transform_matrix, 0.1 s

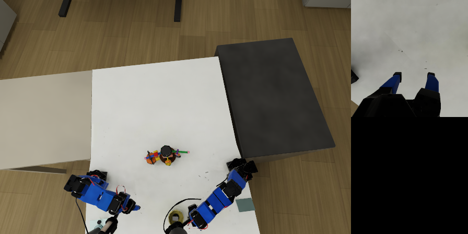R -150 -99 61, 0 1 -100, 95 30 0, 22. L -85 148 93, -2 -3 -100, -58 -82 4, 45. Camera -25 -43 894, 33 -1 -94, -8 -100 -1
right matrix: -0.297 0.955 -0.003 -0.150 0.955 0.297 0.011 -0.099 0.012 0.000 -1.000 0.061; gripper: 0.022
left matrix: 0.817 -0.576 -0.022 -0.085 -0.576 -0.817 -0.031 0.148 0.000 0.038 -0.999 0.093; gripper: 0.045

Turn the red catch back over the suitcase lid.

right matrix: -0.297 0.955 -0.001 -0.150 0.955 0.297 0.007 -0.099 0.007 0.001 -1.000 0.061
left matrix: 0.818 -0.576 -0.022 -0.085 -0.576 -0.817 -0.031 0.148 0.000 0.038 -0.999 0.093; gripper: 0.046
